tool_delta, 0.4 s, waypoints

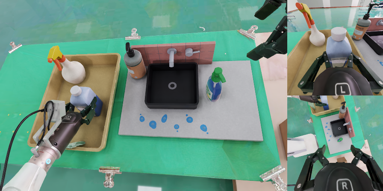R 155 330 277, -41 90 16, 35 0 94, 96. L -332 622 328, 18 41 89, 98 0 -20, 62. Camera 700, -17 88 45, 98 19 0

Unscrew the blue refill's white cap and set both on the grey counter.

R542538525489505548482 L567506471499501501459
